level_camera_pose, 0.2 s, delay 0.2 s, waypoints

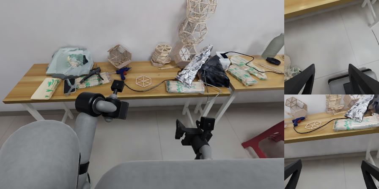R 195 511 327, -12 20 97, 98 19 8, 90. L -95 486 375, 14 82 56, 97 -1 -23, 50. Base. Camera 634, 0 72 69, 100 0 0
R549628332488520597598519508090 L476621344514582556597499477050 B500500500

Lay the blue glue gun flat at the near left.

R549628332488520597598519508089 L476621344514582556597499477049 B520498501
